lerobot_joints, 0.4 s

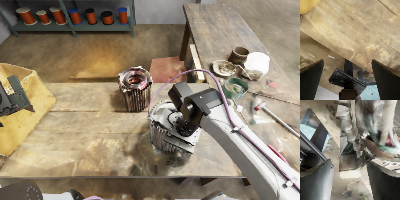R joints 24 80 74 -79 -3 -42, 207 -152 175, 7 9 -99, 91 -41 2, 64. L joints 36 85 107 -82 1 0, 239 398 308, 42 27 -87, 57 -82 2, 87. Camera 0 -18 707, 60 0 -80, 0 -100 0
{"right_j1.pos": 24.0, "right_j2.pos": 79.8, "right_j3.pos": 74.2, "right_j4.pos": -78.8, "right_j5.pos": -3.3, "right_j6.pos": -41.8, "right_grip.pos": 73, "left_j1.pos": 35.8, "left_j2.pos": 85.2, "left_j3.pos": 107.2, "left_j4.pos": -82.2, "left_j5.pos": 1.4, "left_j6.pos": 0.4, "left_grip.pos": 100}

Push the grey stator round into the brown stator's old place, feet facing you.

{"right_j1.pos": 33.7, "right_j2.pos": 80.4, "right_j3.pos": 74.5, "right_j4.pos": -78.6, "right_j5.pos": -14.2, "right_j6.pos": -23.9, "right_grip.pos": 70, "left_j1.pos": 35.8, "left_j2.pos": 85.2, "left_j3.pos": 107.2, "left_j4.pos": -82.2, "left_j5.pos": 1.4, "left_j6.pos": 0.4, "left_grip.pos": 100}
